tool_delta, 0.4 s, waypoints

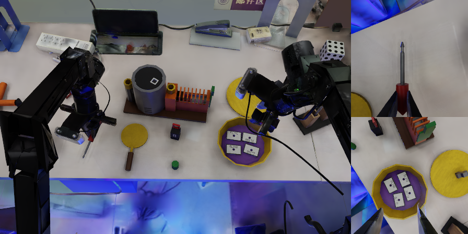R 209 651 361, -31 93 21, 51 -2 86, 42. L -233 791 366, -4 93 -37, -93 9 34, 15. Camera 840, 1 88 47, 100 -1 0

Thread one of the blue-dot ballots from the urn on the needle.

R487484541504482481501 L502475490498481535485
